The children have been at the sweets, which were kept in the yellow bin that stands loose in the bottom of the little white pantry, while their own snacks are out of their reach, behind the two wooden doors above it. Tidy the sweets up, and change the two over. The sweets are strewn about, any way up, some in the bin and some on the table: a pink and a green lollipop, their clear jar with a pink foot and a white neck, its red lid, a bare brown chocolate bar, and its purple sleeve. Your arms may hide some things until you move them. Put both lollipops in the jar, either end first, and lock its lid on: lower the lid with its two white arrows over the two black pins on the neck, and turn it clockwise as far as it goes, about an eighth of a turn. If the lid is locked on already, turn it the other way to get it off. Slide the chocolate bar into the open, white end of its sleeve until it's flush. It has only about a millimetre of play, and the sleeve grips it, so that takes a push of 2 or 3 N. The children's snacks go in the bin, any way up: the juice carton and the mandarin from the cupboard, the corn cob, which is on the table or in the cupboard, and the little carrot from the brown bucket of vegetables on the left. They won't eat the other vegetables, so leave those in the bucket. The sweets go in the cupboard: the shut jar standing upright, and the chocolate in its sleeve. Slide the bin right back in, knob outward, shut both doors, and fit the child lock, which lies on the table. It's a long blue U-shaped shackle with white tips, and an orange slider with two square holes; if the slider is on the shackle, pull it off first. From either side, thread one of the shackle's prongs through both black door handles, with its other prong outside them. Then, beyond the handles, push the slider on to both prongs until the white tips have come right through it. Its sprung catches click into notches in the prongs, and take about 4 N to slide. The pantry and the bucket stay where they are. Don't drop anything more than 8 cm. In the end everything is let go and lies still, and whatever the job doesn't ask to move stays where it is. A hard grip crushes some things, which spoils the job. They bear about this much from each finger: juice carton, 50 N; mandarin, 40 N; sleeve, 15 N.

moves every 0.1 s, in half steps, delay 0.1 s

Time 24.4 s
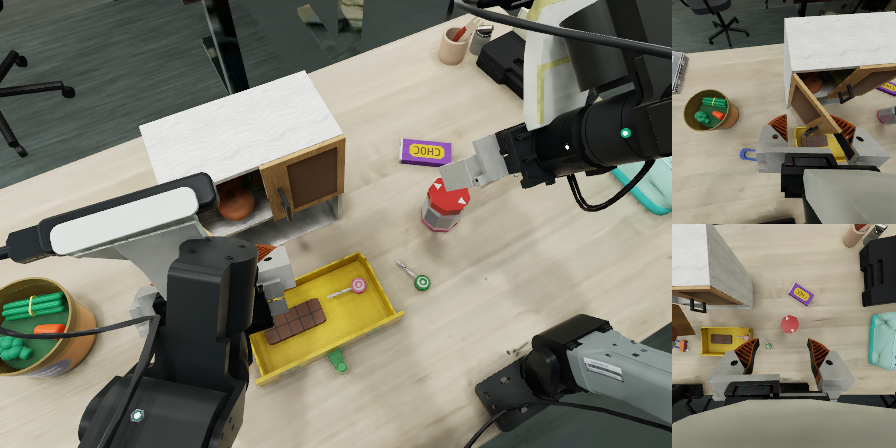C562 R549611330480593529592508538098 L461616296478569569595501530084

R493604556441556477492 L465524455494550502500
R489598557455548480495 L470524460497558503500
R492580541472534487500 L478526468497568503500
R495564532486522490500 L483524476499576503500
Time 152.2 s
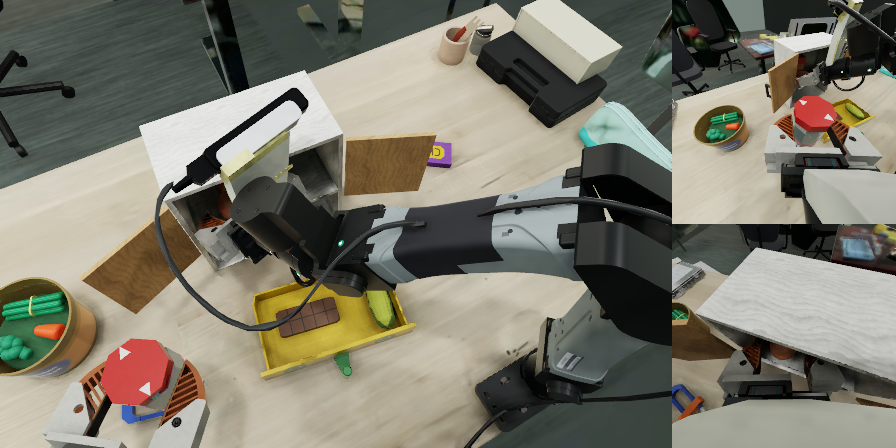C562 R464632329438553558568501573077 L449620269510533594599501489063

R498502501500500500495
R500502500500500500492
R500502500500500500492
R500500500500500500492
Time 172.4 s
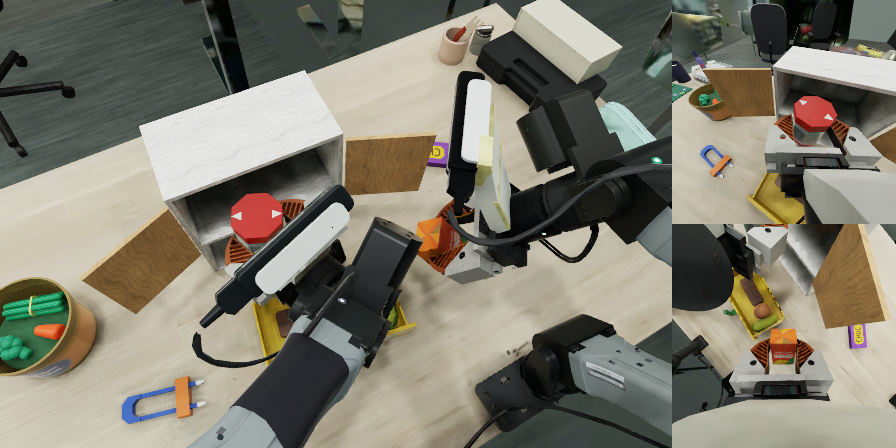C562 R536628312447584509519502598049 L473623314432532566569500572063

hold
hold
hold
hold
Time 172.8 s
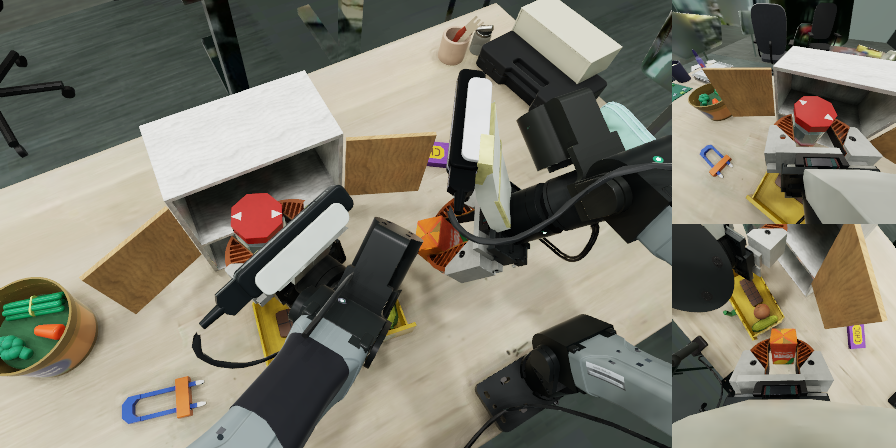C562 R536628312446584509519502598049 L473623314432532566569500572063

L502500506500502500490
L500500513
L495500521500504500490
L491502529500506500490
L486506531496508501490
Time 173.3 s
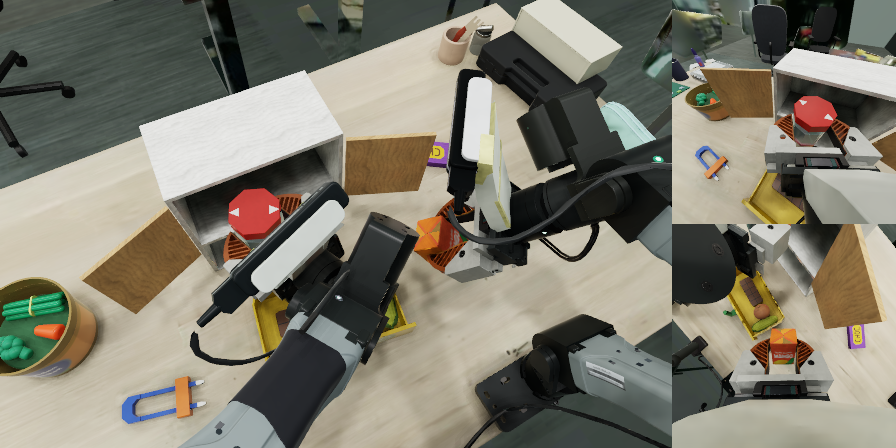C562 R536628312446584509519502598049 L472621317432530566568495573063

L483516530489508506490
L481524528486508507490
L481526528487508505490
L482520528489508504490
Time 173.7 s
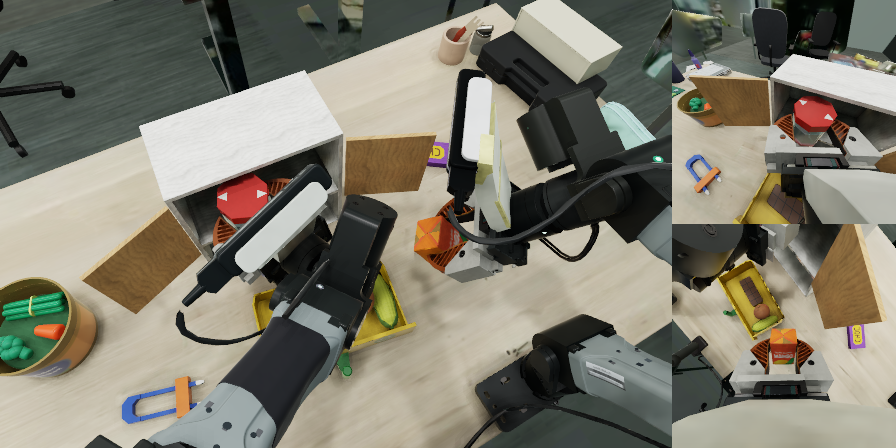C562 R536628312446584509519502598049 L467622322431530566568496573063

L486516526490508502490
L492516520490508502490
L497512516494508500490
L505506513497508499490
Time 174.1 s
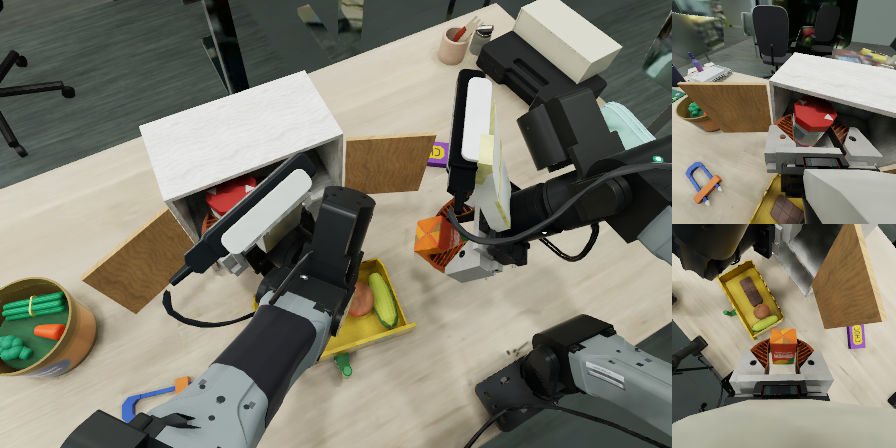C562 R536628312447584509519502598049 L463624324430531565568500573063

L508504510497506499490
L509506507497506499490
L509506507497506499490
L509504507497506499490
L509504507497506499490
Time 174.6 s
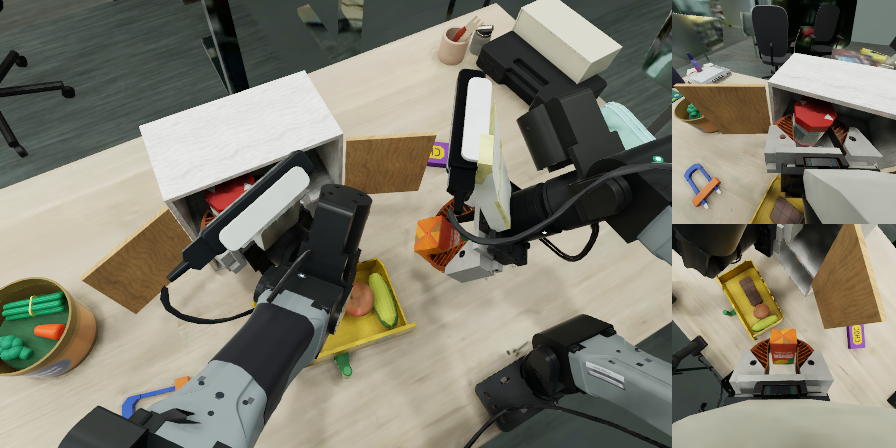C562 R536628312447584509519502598049 L463624325431531565568500573063

L508504505
L506502504
L506500504
hold
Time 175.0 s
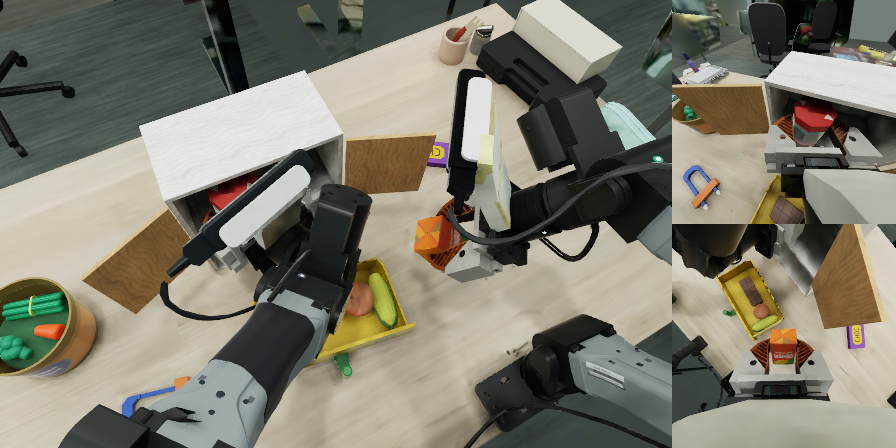C562 R536628312447584509519501598049 L464624325432533566570501572063

hold
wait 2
L498498507
L497498514502502499490
L487500524
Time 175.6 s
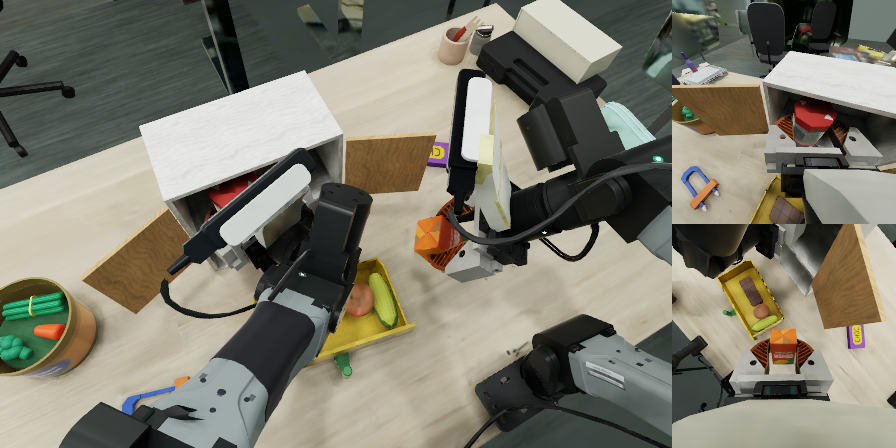C562 R536628312447584509519501598049 L464624327433532567570499571063

L476502528499502503490
L472508527
L473510525494502502490
L482514519
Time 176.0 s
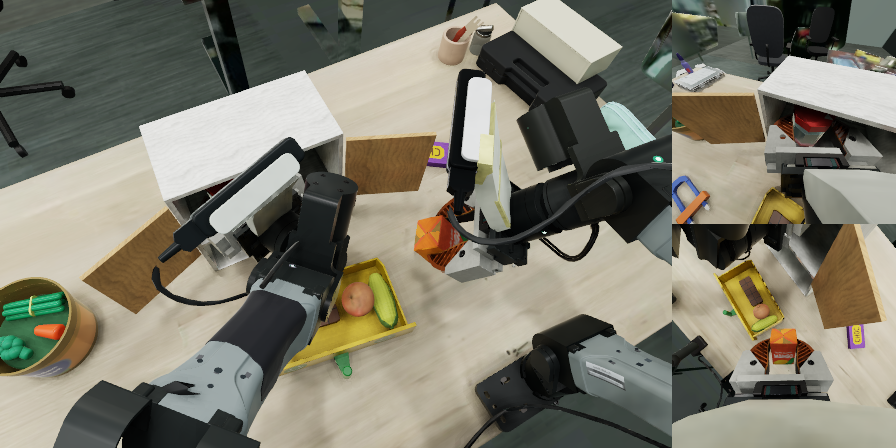C562 R536628312447584509519501598049 L460624331433531567570499571063

L487514516
L493514509
L493514505
L494514500
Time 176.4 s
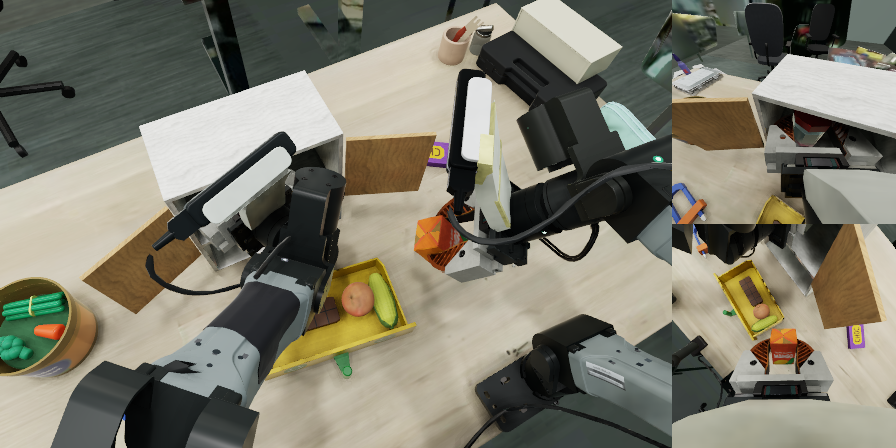C562 R536628312447584509519501598049 L459626333433532567571499571063

L493514498496498501490
L494512496
L494510496
L494504496
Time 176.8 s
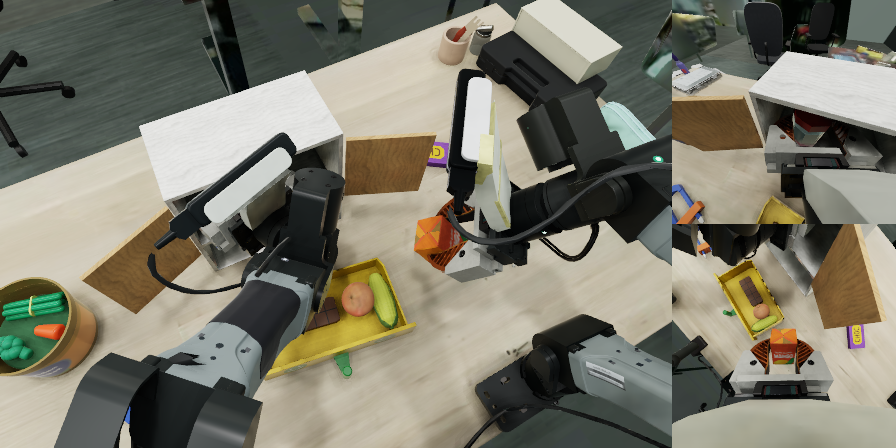C562 R536628312447584509519501598049 L459627334433532567571500571063

L494504496
L494504496
L494502496
L495502498
L495500498
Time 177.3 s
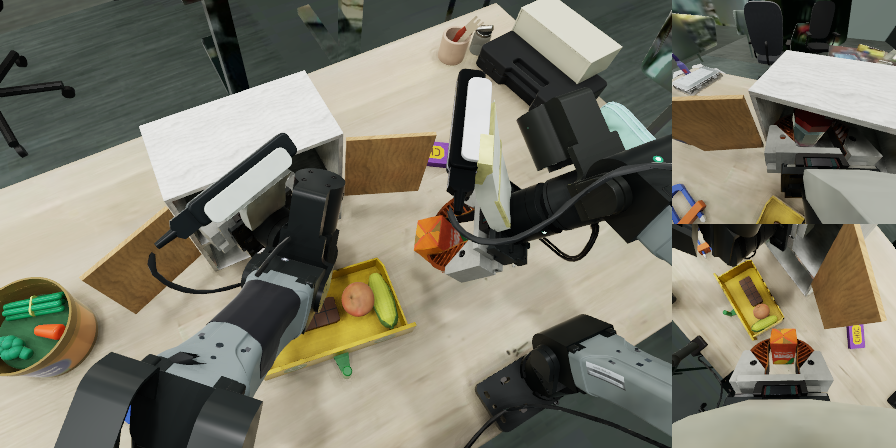C562 R536628312447584509519501598049 L459628333433532567571501571063

hold
hold
hold
L497500499502500499525
L497500499502500499525
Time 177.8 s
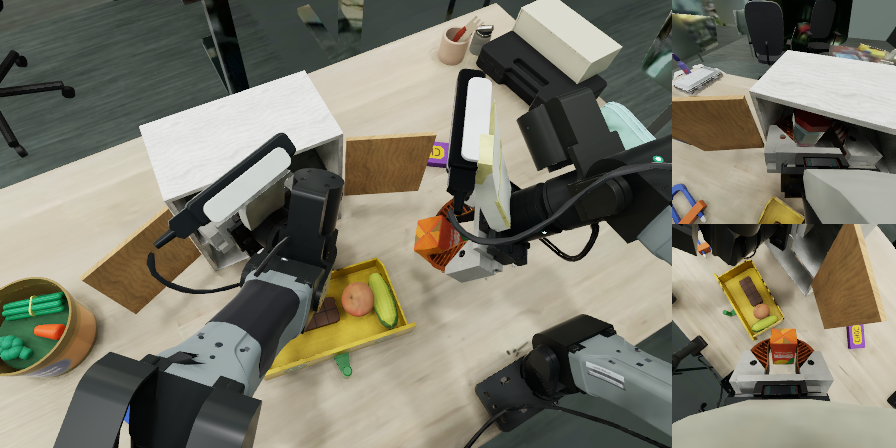C562 R536628312447584509519501598049 L458627333432532566570501571078

L500500500502500499516
L502502499
L502502499
L502504499
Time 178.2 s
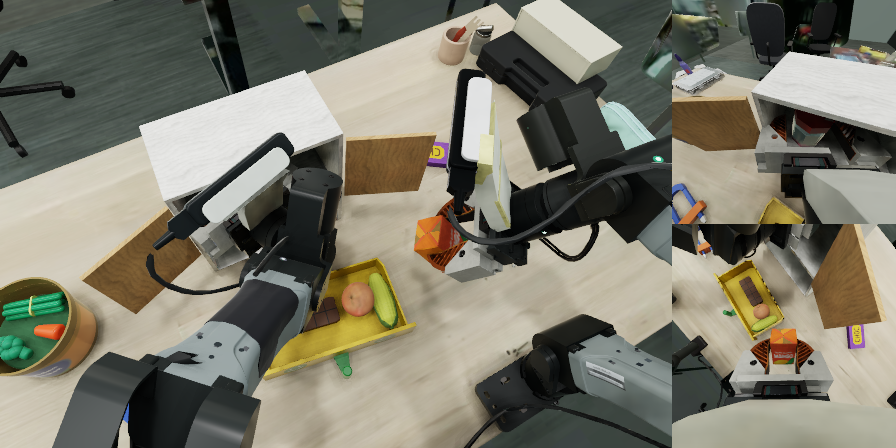C562 R536628312447584509519501598049 L458627333432531566570500571086

L504506494
L507506489497500499500
L513506478496498499500
L520504467
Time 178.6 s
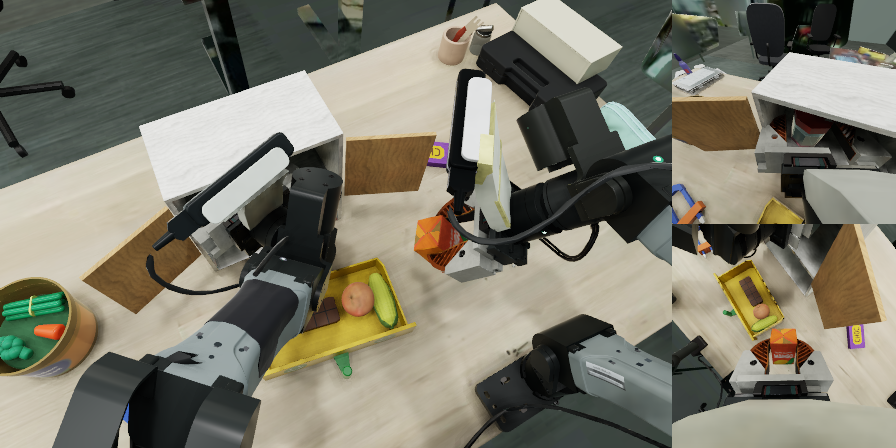C562 R536628312447584509519501598049 L458628332432533565569502572086

L532496452
L541490438502498499500
L550490422496500501500
L557490417494504500500
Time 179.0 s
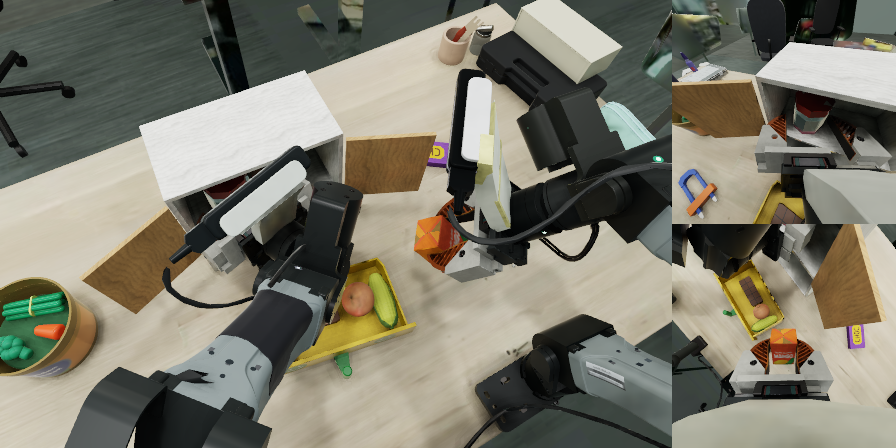C562 R536628312447584509519501598049 L464629325432535564570506571086

L563496428479524495500
L567500439465540491500
L567508456447568488495
L571520466431592485495
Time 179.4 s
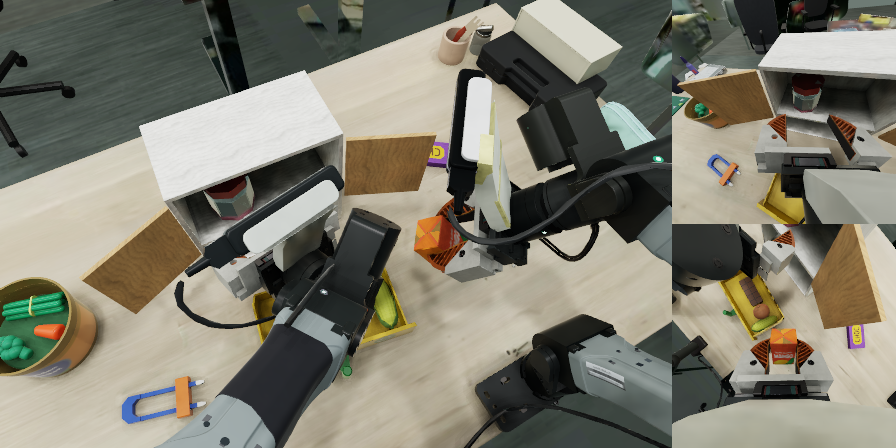C562 R536628312447584509519501598049 L473627316442546567580515559084

L567530461427614486493
L558536455429626487495
L555538442439636490493
L558538430448646491495
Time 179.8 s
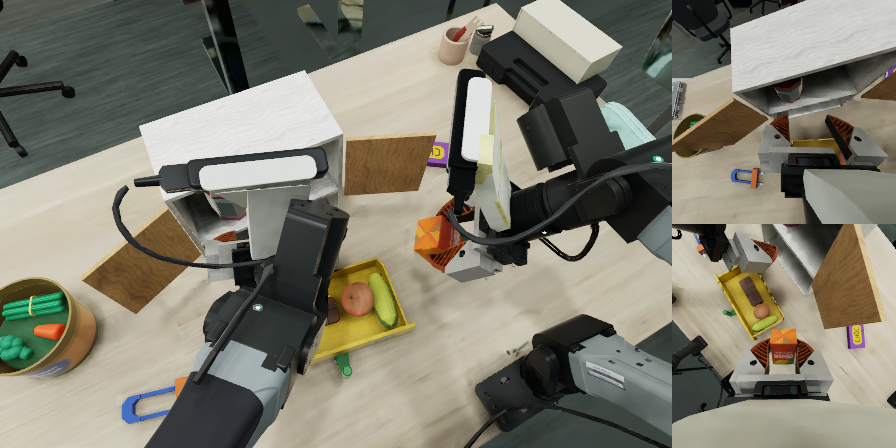C562 R536628312447584509519501598049 L475628312480573565598520508075

L558536419457650492493
L558530413467652491495
L559516421478650487492
L556504437488646485494
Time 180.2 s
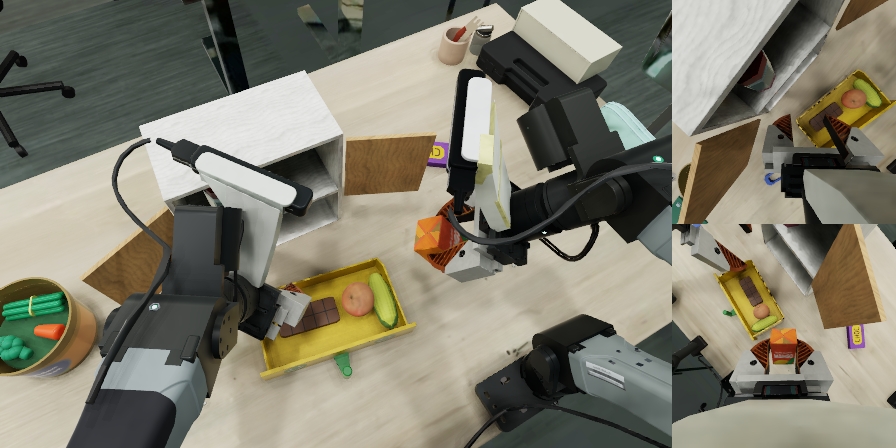C562 R536628312447584509519501598049 L476638296521591536578506438064

L551506458497630486493
L543512472504614488500
L538518493510582488500
L532528505513558489500
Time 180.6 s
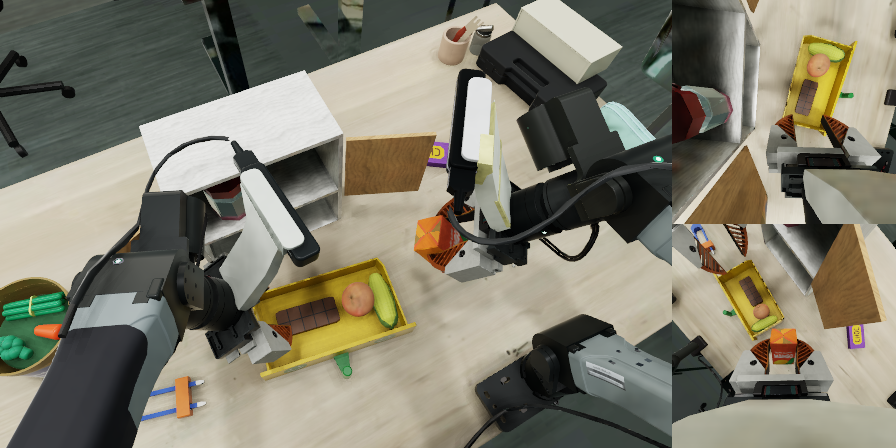C562 R536628312447584509519501598049 L479642291535592517542501409059

L529536509510532488500
L529544502506518487500
L529546481495510487500
L529544464486508486500
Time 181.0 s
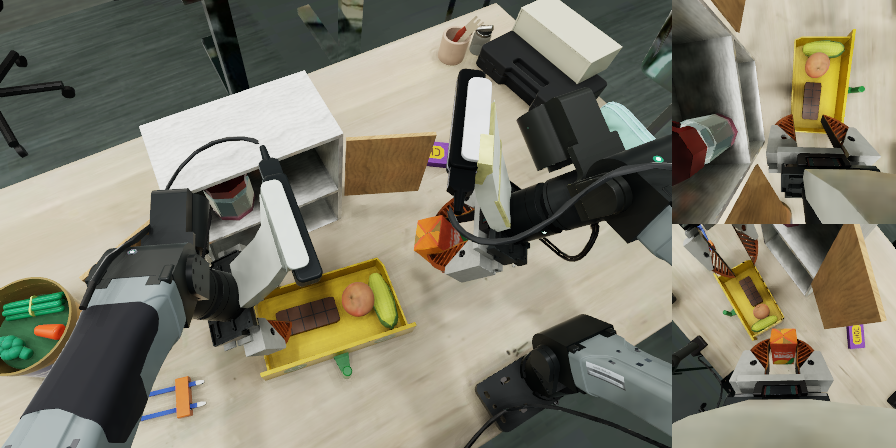C562 R536628312447584509519501598049 L480647294537591519532507406059

L529528468489506487500
L527516475493506488500
L527510480493506488500
L527510480493506488500
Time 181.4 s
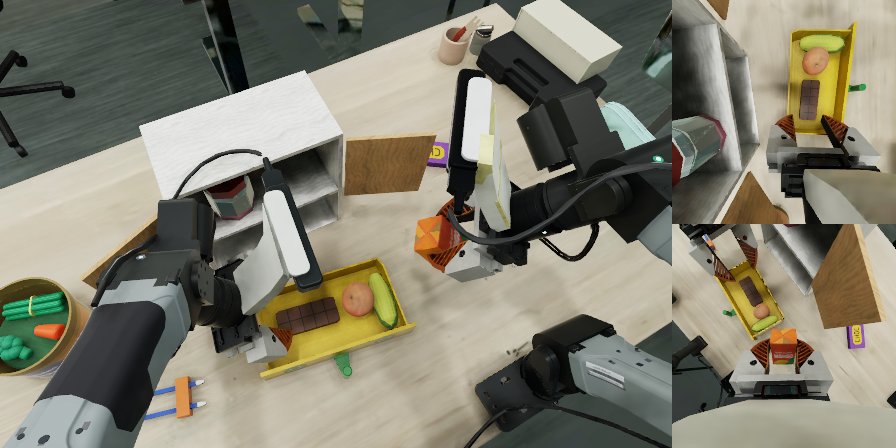C562 R536628312447584509519501598049 L480649293537591517532505405059

L525508480495506487500
L525508480495506487500
L522508484494506489500
L517504489497504492500
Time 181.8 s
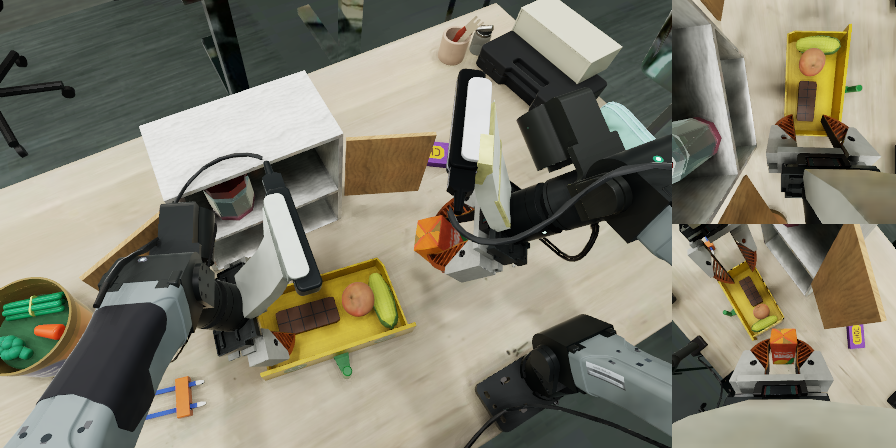C562 R536628312447584509519501598049 L482650291540590515531502405059

L511502494
L507500495
hold
hold
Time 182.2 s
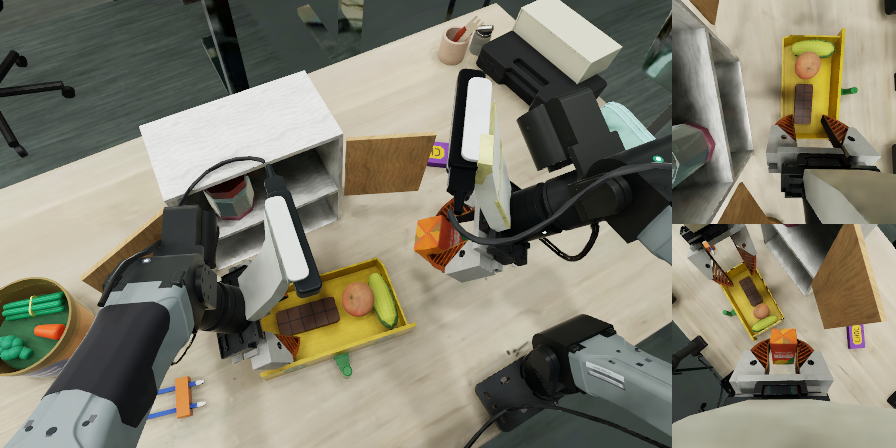C562 R536628312447584509519501598049 L483650290542589514530501405059

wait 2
L499504504
L501510508503500501500
L503520508
L503528503500502500500
L503530497
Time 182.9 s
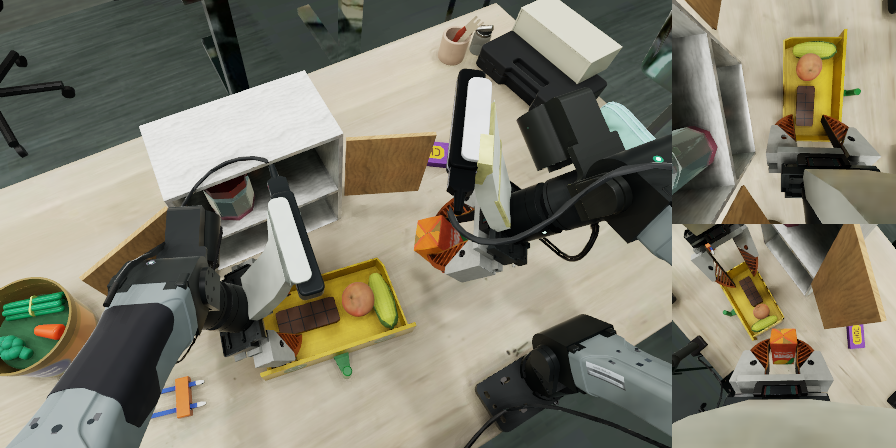C562 R536628312447584509519501598049 L484652291542589515529503404059

L503526497
L504516494496500499500
L503512497
L501508497
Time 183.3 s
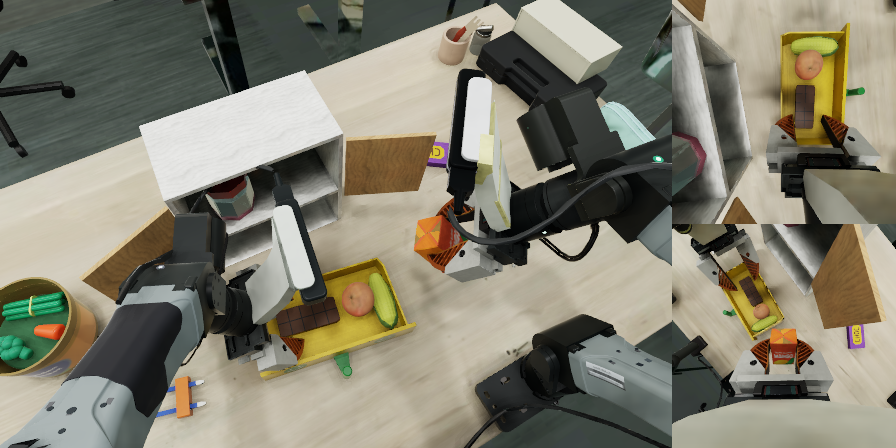C562 R536628312447584509519501598049 L484655291543589514528502404059

L499506498
L500504500
L500504500
L500504500
L500504500
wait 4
L498504501
L499504503
L496506501501498502495
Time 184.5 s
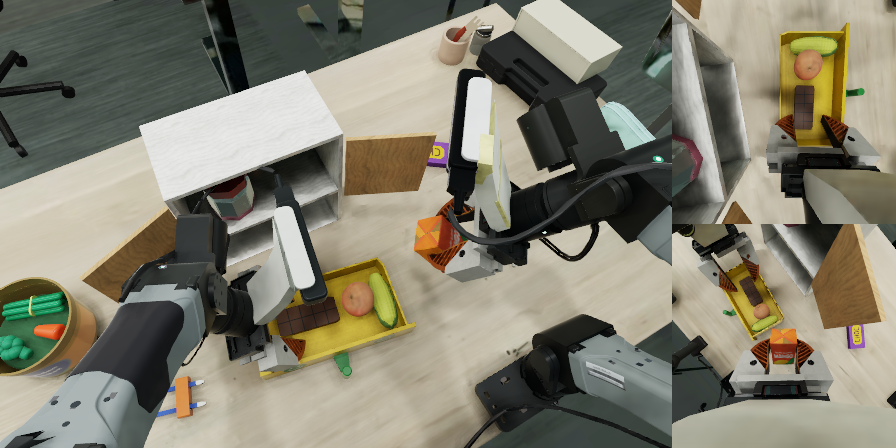C562 R536628312447584509519501598049 L485656291543589513528501404059

L496506501501500502495
L497506499499500503495
L497506499
L496504499
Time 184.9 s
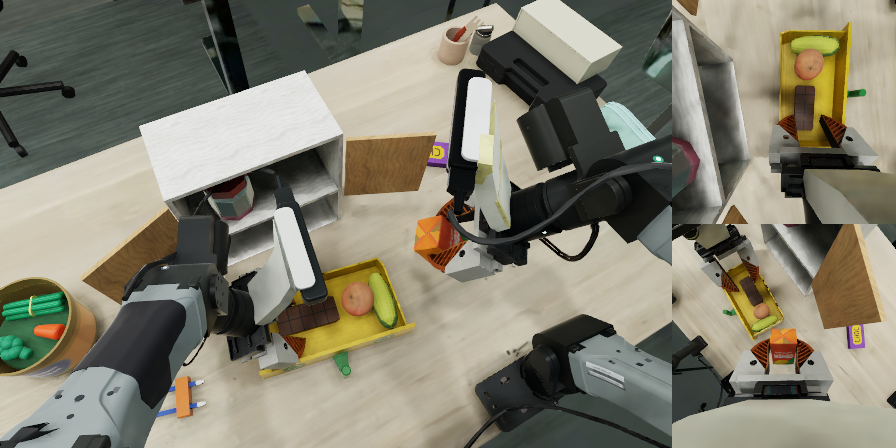C562 R536628312447584509519501598049 L485657291543589513528500404052

L496502499
L496502499
L496500499
L496500499
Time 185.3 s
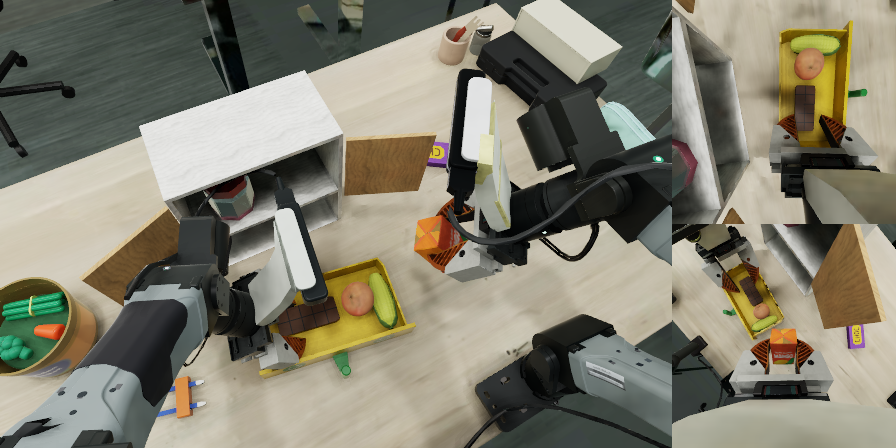C562 R536628312447584509519501598049 L485658291543589513528500404052

L496500499
L496500499
hold
hold
hold
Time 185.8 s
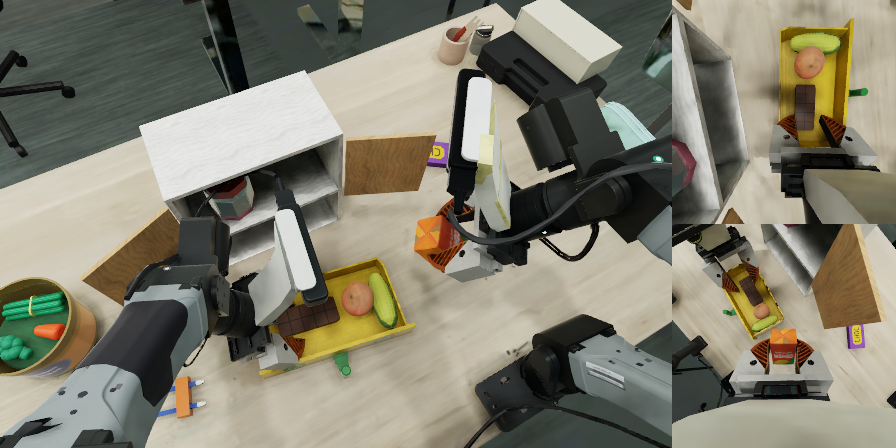C562 R536628312447584509519501598049 L485658290543590513528500404052

hold
hold
L501496502500500500475
L501496502500500500475
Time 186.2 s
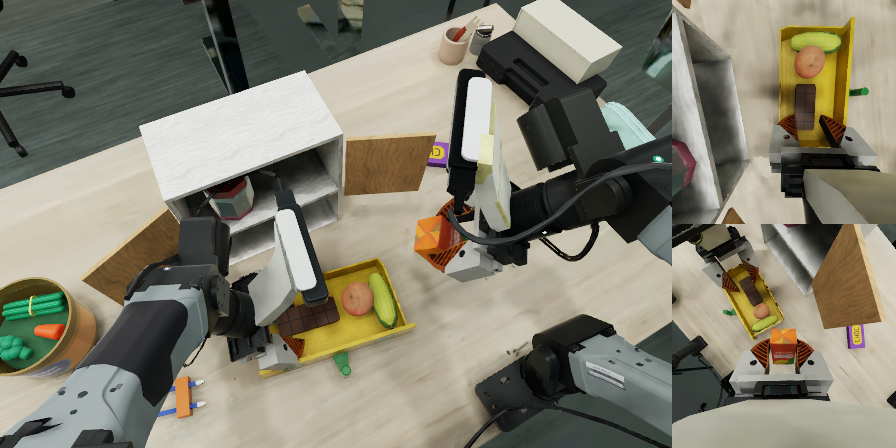C562 R536628312447584509519501598049 L485658290542590513529500404042

L501496502500500500486
L501496502500500500486
L501496502502500499486
L501490496497500499490
L501486491
L502466493497500499490
